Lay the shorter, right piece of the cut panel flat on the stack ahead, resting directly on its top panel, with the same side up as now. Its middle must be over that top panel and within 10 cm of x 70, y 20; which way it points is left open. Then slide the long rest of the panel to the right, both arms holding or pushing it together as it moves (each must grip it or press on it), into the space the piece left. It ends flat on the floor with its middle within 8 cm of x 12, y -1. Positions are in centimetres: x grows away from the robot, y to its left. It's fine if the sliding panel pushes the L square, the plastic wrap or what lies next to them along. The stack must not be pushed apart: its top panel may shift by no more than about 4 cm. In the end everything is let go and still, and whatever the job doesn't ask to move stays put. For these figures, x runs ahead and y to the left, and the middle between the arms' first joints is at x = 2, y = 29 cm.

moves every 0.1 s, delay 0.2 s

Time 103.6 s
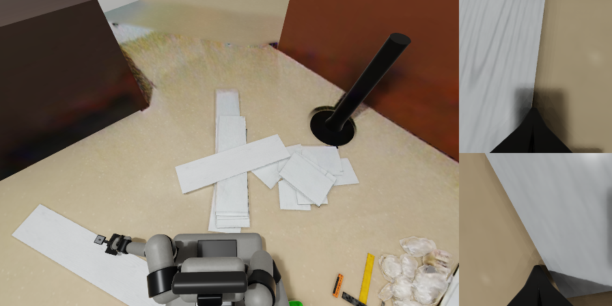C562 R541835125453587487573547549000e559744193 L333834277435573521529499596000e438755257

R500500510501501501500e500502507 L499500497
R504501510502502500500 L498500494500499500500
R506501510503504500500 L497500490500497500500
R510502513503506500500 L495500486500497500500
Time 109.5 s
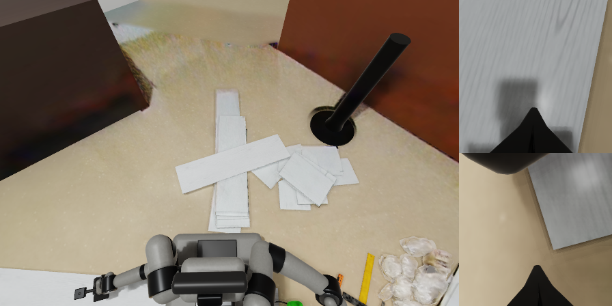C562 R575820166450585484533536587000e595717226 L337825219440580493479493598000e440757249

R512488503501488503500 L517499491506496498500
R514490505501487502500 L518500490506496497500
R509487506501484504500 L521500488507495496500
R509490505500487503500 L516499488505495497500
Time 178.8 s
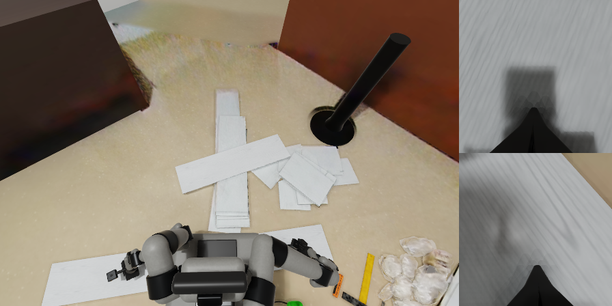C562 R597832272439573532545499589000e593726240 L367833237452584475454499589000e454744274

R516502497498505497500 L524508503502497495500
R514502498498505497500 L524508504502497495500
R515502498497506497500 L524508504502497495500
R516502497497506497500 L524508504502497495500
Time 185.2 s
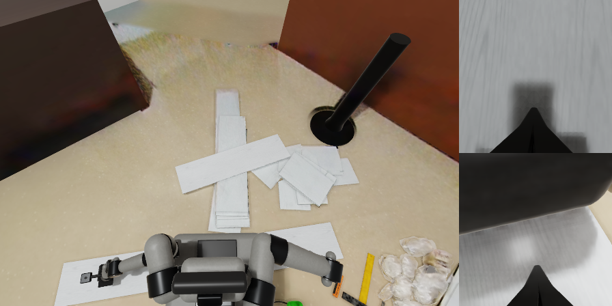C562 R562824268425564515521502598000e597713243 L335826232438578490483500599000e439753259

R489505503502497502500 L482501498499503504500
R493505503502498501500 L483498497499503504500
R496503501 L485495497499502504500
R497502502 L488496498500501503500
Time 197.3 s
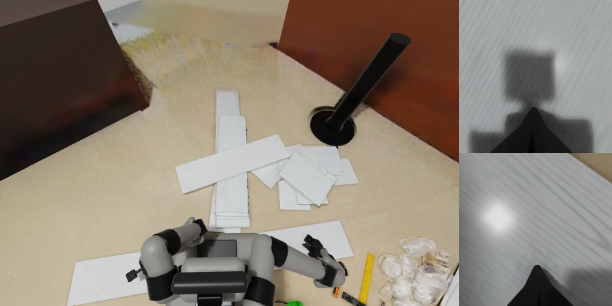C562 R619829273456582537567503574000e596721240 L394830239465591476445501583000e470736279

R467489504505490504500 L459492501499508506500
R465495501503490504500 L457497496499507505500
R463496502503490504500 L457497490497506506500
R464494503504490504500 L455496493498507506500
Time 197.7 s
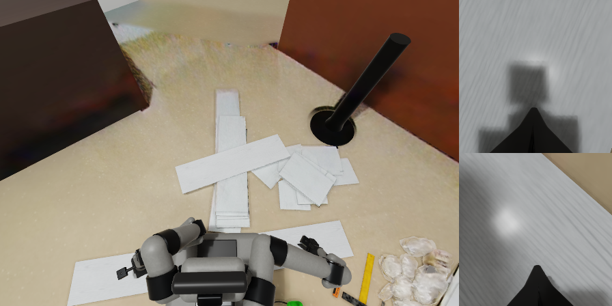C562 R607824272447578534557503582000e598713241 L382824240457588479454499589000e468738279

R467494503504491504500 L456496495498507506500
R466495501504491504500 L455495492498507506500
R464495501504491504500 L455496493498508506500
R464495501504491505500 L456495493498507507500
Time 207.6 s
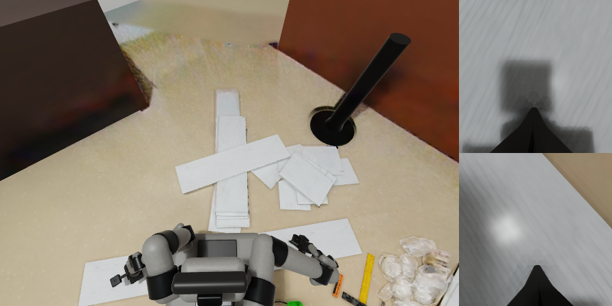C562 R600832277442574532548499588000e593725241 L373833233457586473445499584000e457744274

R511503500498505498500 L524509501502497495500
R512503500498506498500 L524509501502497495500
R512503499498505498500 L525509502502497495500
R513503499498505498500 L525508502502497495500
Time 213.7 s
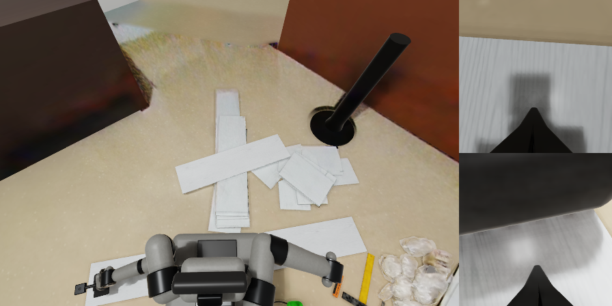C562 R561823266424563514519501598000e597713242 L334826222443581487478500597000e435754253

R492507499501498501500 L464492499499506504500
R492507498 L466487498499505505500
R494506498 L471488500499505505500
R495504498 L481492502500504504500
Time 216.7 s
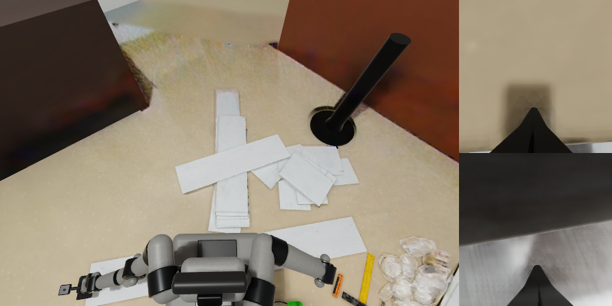C562 R557830266423562513517500599000e595721241 L311832221434575495491498600000e410744242

R500504499 L499502493
R500503499 L501502493
R501502500 L504503494
R504502500 L508504496498499499500
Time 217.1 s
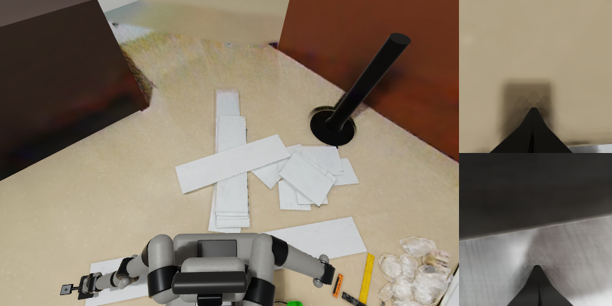C562 R557832266423562513517500599000e594722241 L311834221434575495491498600000e406742242

R508502500 L510505498499498498500
R513502501 L516508506501498496500
R517502502499502498500 L517506508502498496500
R518502502499504498500 L520507509502498496500e518508513
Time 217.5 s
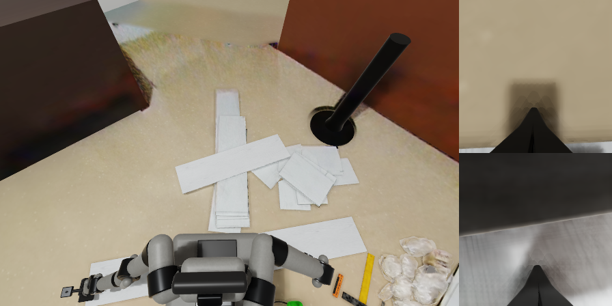C562 R558832266422561513516499599000e594724241 L313834217435575491489502599000e407742242

R519502502499504497500 L522508509502498496500e519508514
R520502502499504497500 L523508509502499495500
R520502503499504497500 L525510508502499494500
R522502502499504496500 L525510506502498494500
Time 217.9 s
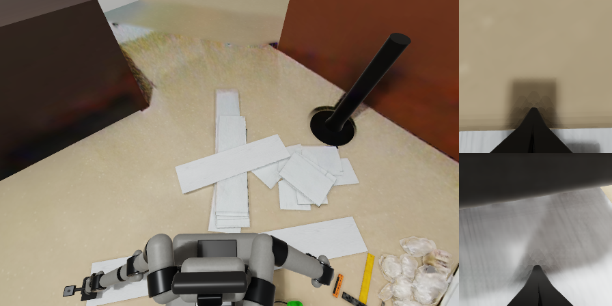C562 R563832267422561515519500598000e593724240 L317833219436576490486502599000e413745246

R521502502499504496500 L525510506502497495500
R522502502499504496500 L526511506502498494500
R523502502499504496500 L527511506502498494500
R523502502498504496500 L527511506502498494500
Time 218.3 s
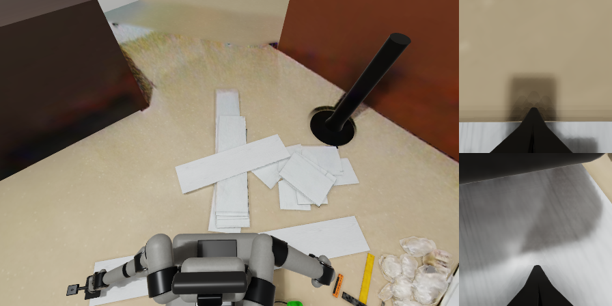C562 R568832268424563518523499597000e594724240 L322833220439579489484501599000e419747250

R522502501498504497500 L528511506501498494500
R522502501499504497500 L527511506502498494500
R521502502499504497500 L527511506502498494500
R518502502499504497500 L527511505502498494500
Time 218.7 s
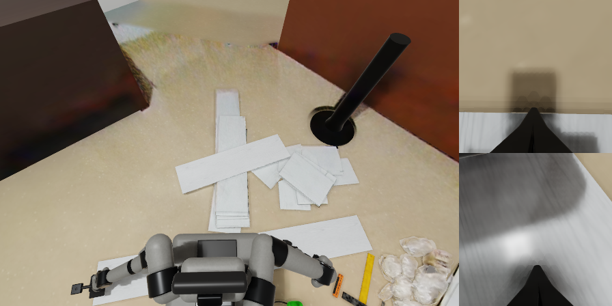C562 R574832269426565520526500597000e594724240 L327833221442581489483501598000e423748253

R517502502499504497500 L528511505502497494500
R519501502499504497500 L528511505502497493500
R519501502499504497500 L528511506502498493500
R518501502499504498500 L528511505502498494500
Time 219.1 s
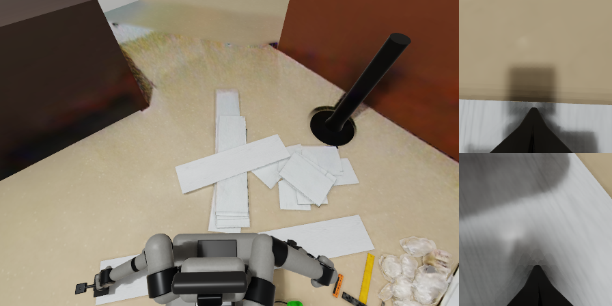C562 R582832270430567523530499595000e594725240 L333833222445583488480501598000e428749256

R516501502499503498500 L529511505502498494500
R516502502499504498500 L529511505501498493500
R516501502499505498500 L529511505501498493500
R517501502498506497500 L529511505502497493500e516504503
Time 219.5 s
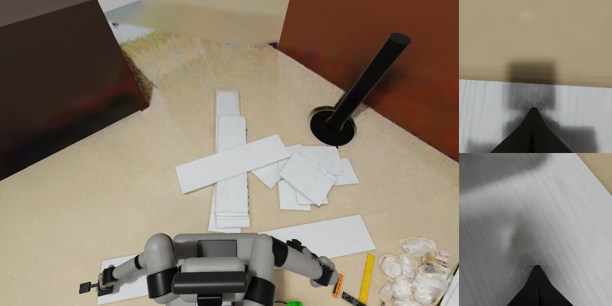C562 R588832271433570525534499594000e593725240 L339833223449585488478501598000e432749259

R517501502498506497500 L530511505502497494500e517505502
R519502503498507496500 L529511504501498494500
R520502501498507496500 L530511502501498493500
R521502500497507496500 L530511503501498493500
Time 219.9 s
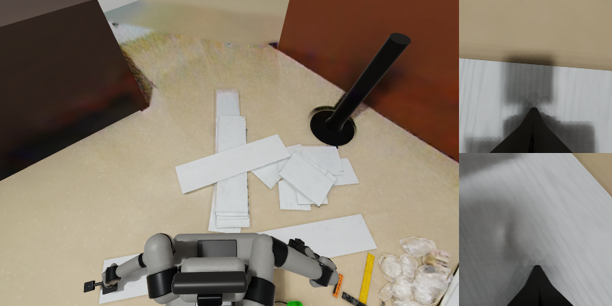C562 R593832272435571529540499592000e593726240 L345833225452587489476499597000e436750261

R522502499497507496500 L531511502501497493500
R523502499497507496500 L531511502501497493500
R523502499497508495500 L531511503501497493500
R522502499497508495500 L531511504501498493500
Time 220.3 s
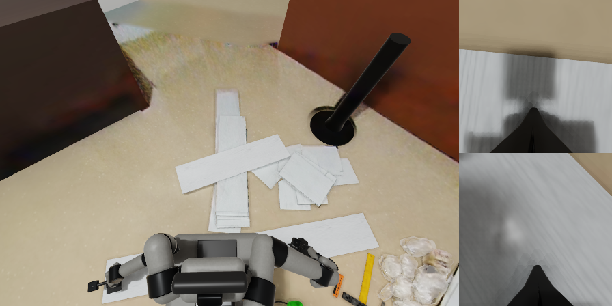C562 R598832273440573532547500588000e593725240 L350833226455589488474499596000e439750263

R523502500497507496500 L532511504502498492500e515503501
R522502500497507496500 L532511503502497492500e515503500
R520502500497507496500 L530511503501498493500
R511501500498505498500 L525511501500498494500
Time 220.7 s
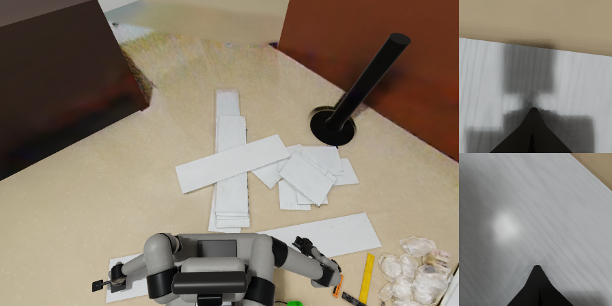C562 R605832274446576535554500584000e594725240 L356833227459591489471499596000e443750264

R510502500498504498500 L524510501500498494500
R511502500498504498500 L524510502501498494500
R512502500498504498500 L526510501501498494500
R513501499498504497500 L525509501501498494500
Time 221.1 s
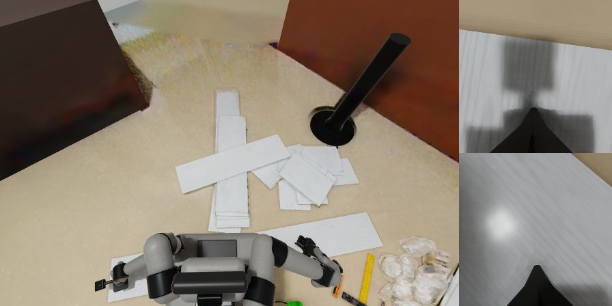C562 R609832275449578537558500582000e594724240 L359833228461591489470499595000e445750265

R511501499498505498500 L524509501501498494500
R511501500498505498500 L523508501501498494500e511503498
R508502500498503498500 L521508501500499495500e510504497
R505502499 L517508499499500496500
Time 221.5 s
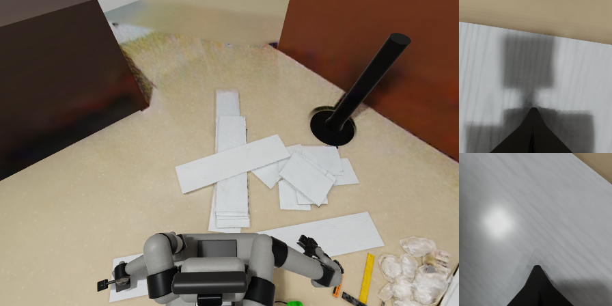C562 R612832275452579538561499579000e594724240 L363833228464593489468499595000e447750265

R504501499 L514508498500499496500
R504501499 L513508498500499496500
R503501499 L513508498500499496500
R503502499 L512507499500500496500
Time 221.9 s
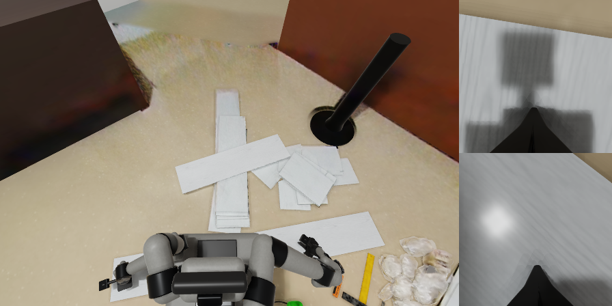C562 R613832275453579538562500578000e594724240 L364833229464593490468498595000e448751265

R503501499 L512507499500500496500
R503501499 L512508498500499497500
R502501499 L510507499
R501501499 L510507499
R502501499 L510507499
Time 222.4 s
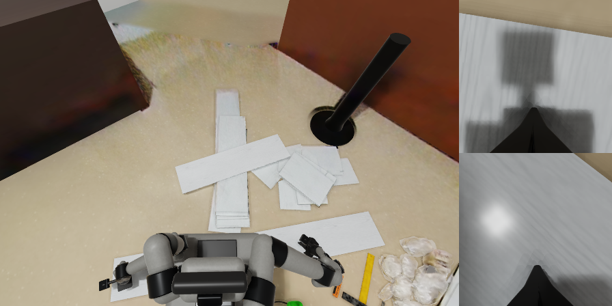C562 R613832275453580538562499578000e594724240 L365833229465593490468498595000e448751265

R502501499 L510507499
R502501499 L510507499
R502501499 L510507499
R502501499 L510507499
R503501499 L510507499
R503501499 L510507499
R502501498 L510507499
R502491498500499500500 L510497499500500497500
R502480499500498501500 L510487499500500496500
R487477499502492503500 L495480498500501496500
R475479503505488504500 L471474497501503499500
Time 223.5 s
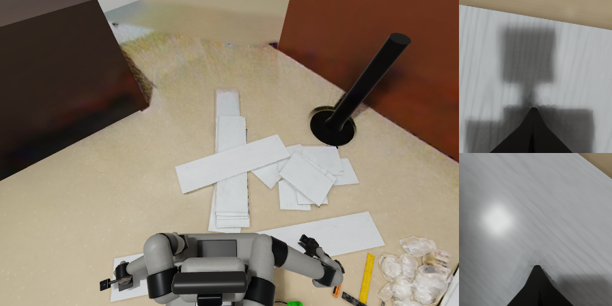C562 R613831274453580537562501578000e595722240 L368833229469595490468499595000e448751265

R464489503505486506500 L452477495501504501500
R462495500504487507500 L447485493500503500500
R469497501504490505500 L459492494500502499500
R469500502504491505500 L457491495500503500500
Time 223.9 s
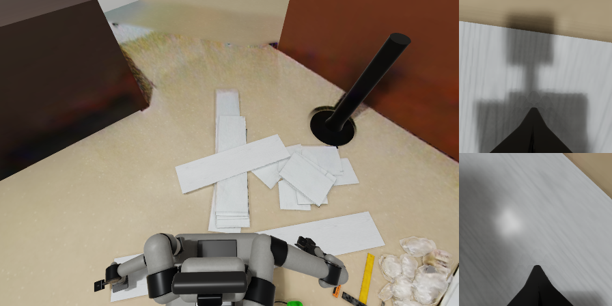C562 R604826272444577531550501586000e597717241 L362829228476597493470500595000e442751262

R467502501504490506500 L454491494500503499500
R472502503504492505500 L460491495
R483505505504496504500 L469493494499501502500
R494509505503498502500 L479502497
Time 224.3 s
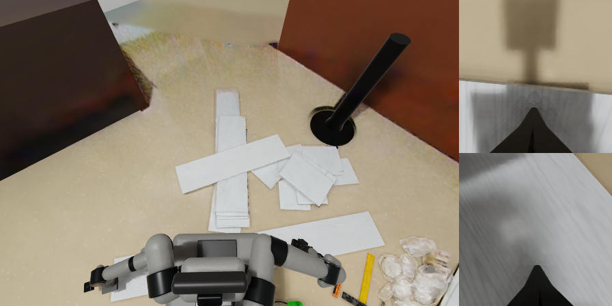C562 R594827270437573525539502592000e596718241 L351830227483598495473500596000e428749256

R497509502 L487507499
R493507497 L489504498499500503500
R494504499 L487500497499500504500
R497502501 L489502498500501504500
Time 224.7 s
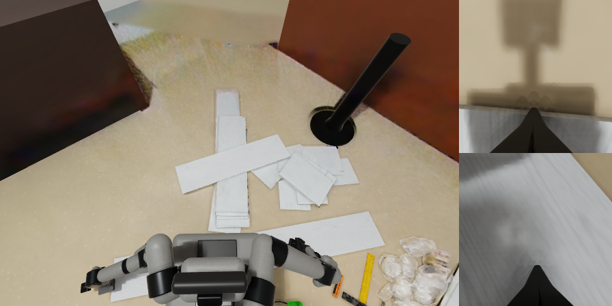C562 R592830272435572526537499593000e595723241 L347833227484599495474500597000e421747254

R497501500 L493504499
R500500500500500500500 L500500500500500500500
R500500500 L500500500500500500500
L503500502
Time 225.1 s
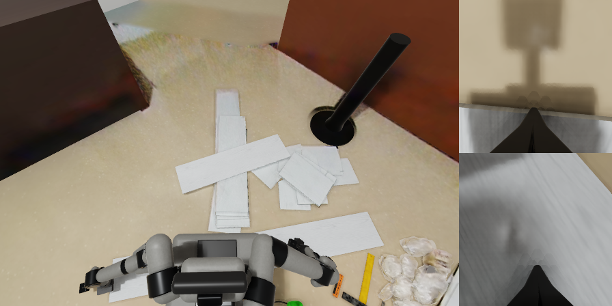C562 R592832272435571526537500593000e594725240 L346833226482598495474501597000e420747253

R499499501 L498500501
R499499501 L498500501
R499492501 L498494502
R499486501 L498488501
R501482501 L497483502
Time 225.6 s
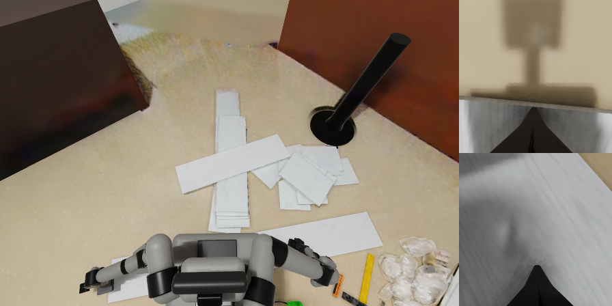C562 R591832272435572526537500593000e594724240 L347833226484599495474501596000e420747253

R504481505 L492479501
R503487504 L490483501500501503500
R502495503 L491491502
R500498503 L492494502
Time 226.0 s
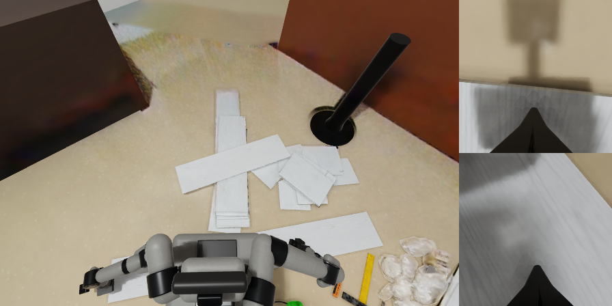C562 R591827271435572526537500593000e596718241 L348829226485599495473501596000e422748254

R499499503 L492494501
R499499503 L492494501
R499498503 L492495502
R500498502 L493496501
R499499501 L494496501
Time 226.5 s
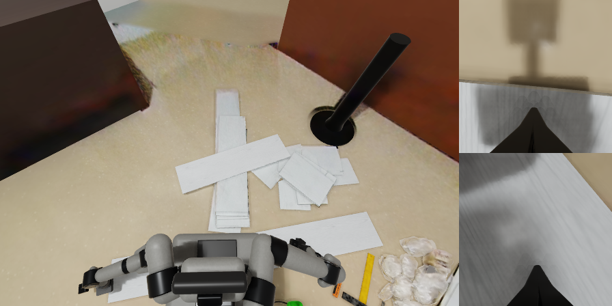C562 R592826271435572526537500593000e597717241 L348829226485599495474501596000e423748254

L495497501
L496497500
L497498500
L498498501
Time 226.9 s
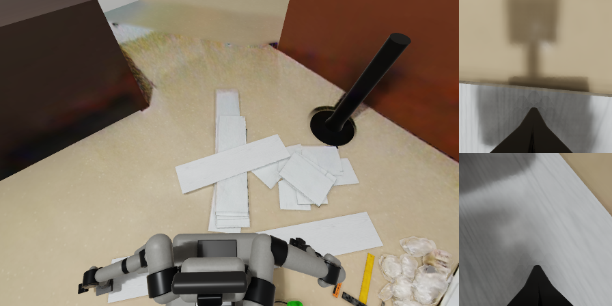C562 R592826272435572526537499593000e597717241 L348829226485599495474501597000e422748254

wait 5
R500503500 L492500498500500501500
R500505500 L484501496500500502500
R500507500 L480502495
R498509498 L482503494499499502500
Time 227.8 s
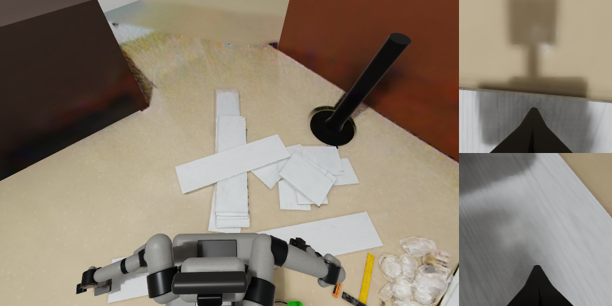C562 R592826272435571527537499593000e596718241 L345828226483598495474500597000e421747254

R498510497 L490506495
R498509497499500501500 L497509497
R499508497 L502512498
R499507498 L503512497
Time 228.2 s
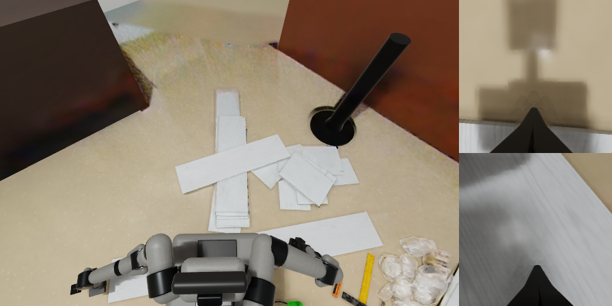C562 R592828273435571527537499593000e595721241 L338829225480598495475500597000e415744252

R499507498 L502510496
R499506498 L502509495
R498506497 L503508494
R498505497 L503507494
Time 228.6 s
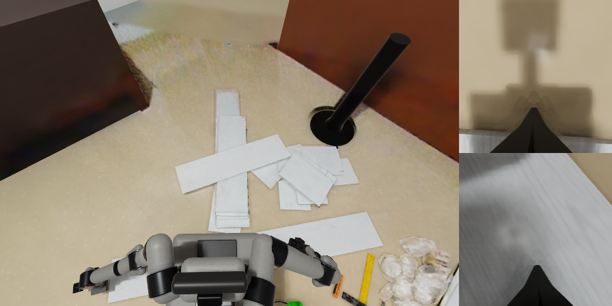C562 R592830273435571527537499593000e594723240 L338833227480598496475499597000e414743251

R500505498 L503505495
R501505497499501500500 L504505495
R503504497499502500500 L507504495
R504503497499503499500 L510505495
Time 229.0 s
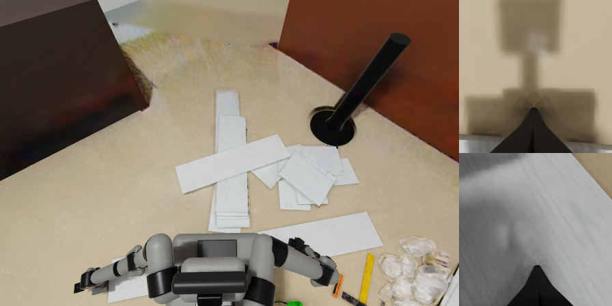C562 R592831273435571527537499593000e594725240 L338835226480598496475499597000e413743250

R508502499499504498500 L514506497
R512502501499505498500 L519509498
R515502500498505497500 L520508499501498497500
R515502499498505497500 L519506500501498498500
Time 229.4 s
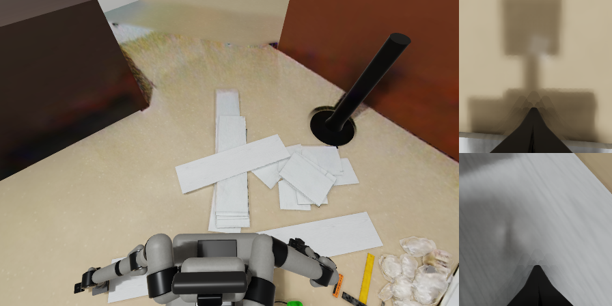C562 R593832273436571528540500592000e593725240 L339835226478597494475500597000e415744251

R514502499498505497500 L518505499
R515502498498505497500 L519506502501498498500
R515502497498505497500 L522507503501498497500
R515502497498505497500 L522508503501498496500
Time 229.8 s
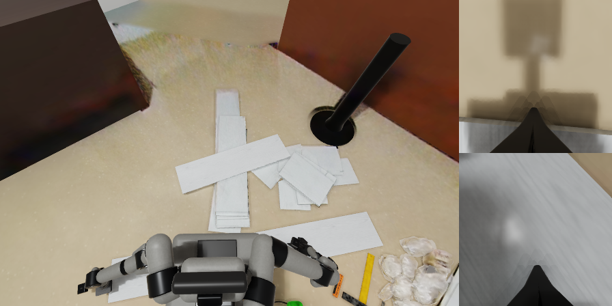C562 R597832274439573531545499589000e594725240 L343834225478597493474501596000e420746253

R516502498498505497500 L524509503502498496500
R516502497497505497500 L524509503502498496500
R516502497497505497500 L526510503501498496500
R515502497497505498500 L525510503501499496500
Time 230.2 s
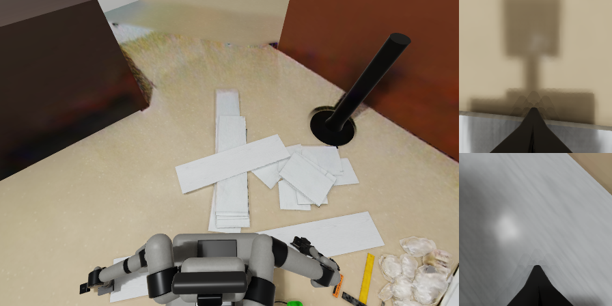C562 R602832275443575534550499586000e594725240 L346834226478597493472500596000e423748255

R515502497497505498500 L526510503501499496500
R515503497498505497500 L527511503501498496500
R514502498498505497500 L527511503502498496500
R516502498497506497500 L527511503502498496500
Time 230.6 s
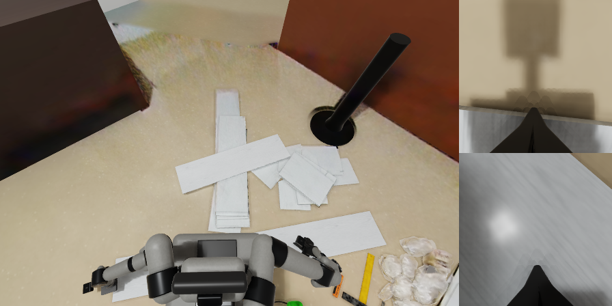C562 R606832275447577536555500583000e594724240 L350833226478597493472500596000e427749256

R517502498497506497500 L528511503501498495500
R516502498497505497500 L528511503501498495500
R516503497497505497500 L528511503501498495500
R517503497497506497500 L528511502501498496500
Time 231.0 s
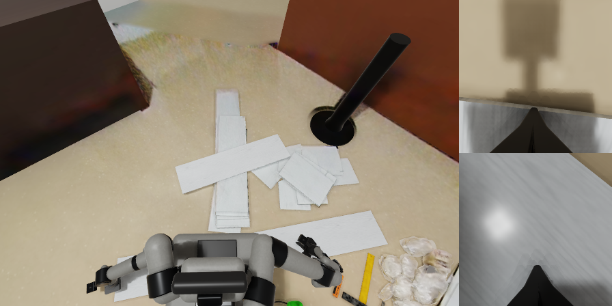C562 R610832276451578538560499580000e594724240 L354833227478597493470500595000e431750258

R517503497497506497500 L528511502501499496500
R516502497497506497500 L527511503502499495500
R512502497497504498500 L524511502502499495500
R511502497498503498500 L522511501501498496500
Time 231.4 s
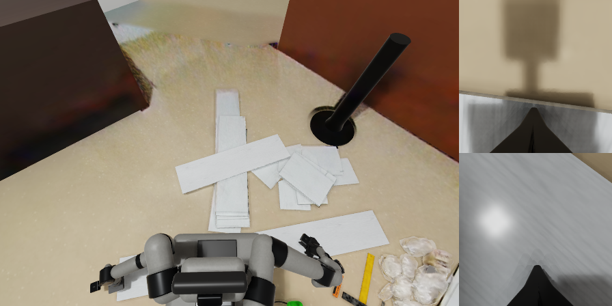C562 R615832276455580539565499576000e594724240 L358833228479597493470500595000e435750260

R511503497498504498500 L523510502501498496500
R511502497498504498500 L524510501501498496500
R505502498498503499500 L523510501501499495500
R506502498 L521509501501499495500
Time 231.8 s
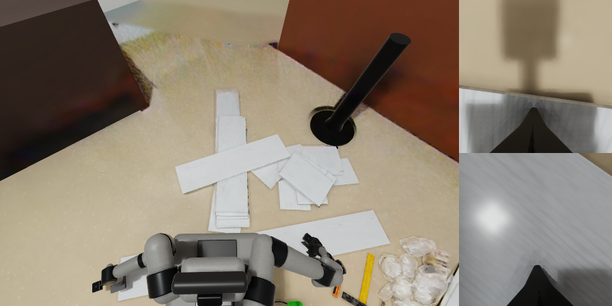C562 R619832276458582539568499574000e594724240 L361833228479598493469500595000e437751261

R507502498 L521509501501499496500
R506502497 L519509500501499496500
R501503497 L517509500501499496500
R498503497 L516509500501499496500
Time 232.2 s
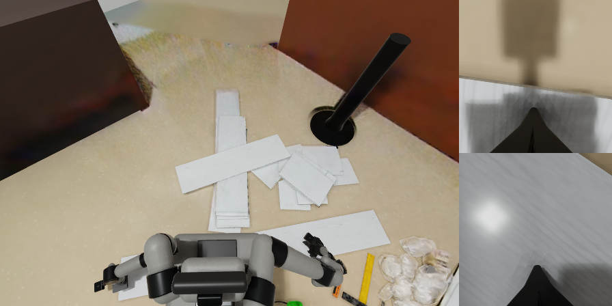C562 R621832276460582540569499572000e594724240 L363833229480598494469500595000e438751261

R499503497 L516509500501499496500
R501502498 L515509500501499496500
R500502497 L515509500501499496500
R500502497 L515508501501499496500
R500501498 L513508501501499497500
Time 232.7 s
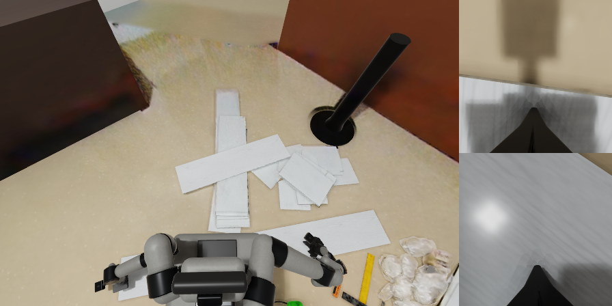C562 R621832276460582540569499572000e594724240 L363833229480598494469500595000e439751261

L513508501501499497500
L512508501500499497500
L512508501500499497500
L512508501501500497500
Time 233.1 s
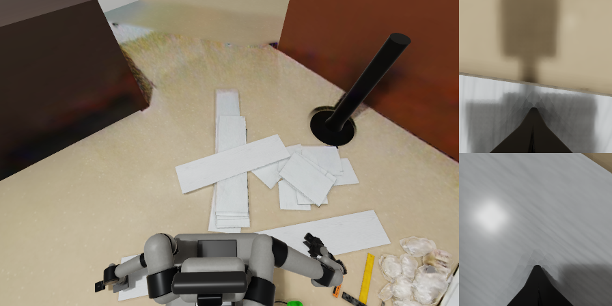C562 R621832276460583540569499572000e594724240 L364833229480598494468499595000e439751262

L512508501501500497500
L512508501500500497500
L512508501500500497500
L512508501500500497500
L512508501500500497500
R500490499 L512497501500500497500
R500479499 L512486501500500497500
R507462503501500500533 L503470500500500499527
R518449511503500498533 L490457498499500502527
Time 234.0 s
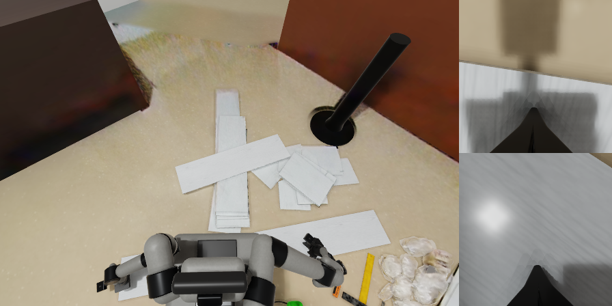C562 R619832274459583538569502572000e595721240 L368833229484599495467500594000e440751262

R523441514503499497540 L484447497499501503540
R521440511503499498540 L485445497499501502540
R513461509503499499540 L489465494498500502540e490493509
R506482508502499499526 L488482501500500503529
